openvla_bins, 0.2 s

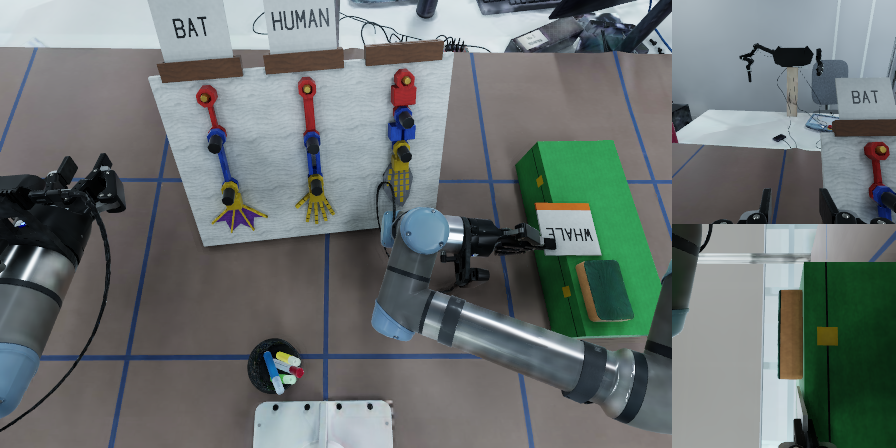R 415 40 725, 100 9 -2, -1 35 94, 5. L -351 -83 521, -12 -74 66, 99 -11 6, 44. Camera 797, 2 -35 -94

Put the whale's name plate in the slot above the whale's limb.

128 128 128 128 128 128 1 128 128 128 128 128 128 127
